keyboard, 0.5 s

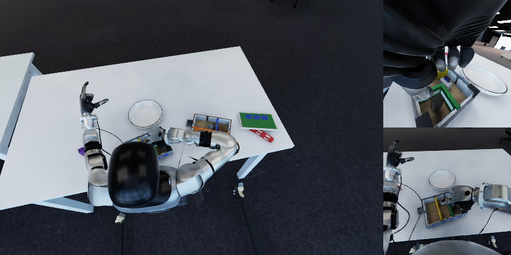R -153 737 334, 0 100 7, 98 2 -20, 27, tips -12 -77 134, -12 -117 132, 0 -81 80, 14 -82 76, 29 -85 72. L -431 634 551, 60 3 80, -70 -46 54, 88, tips -18 37 135, -21 148 127, 0 80 79, 14 84 74, 31 84 74. Camera 831, 0 87 50, 100 0 0

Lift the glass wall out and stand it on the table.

R> d3 f3 w13 k4 e19 j4 z3
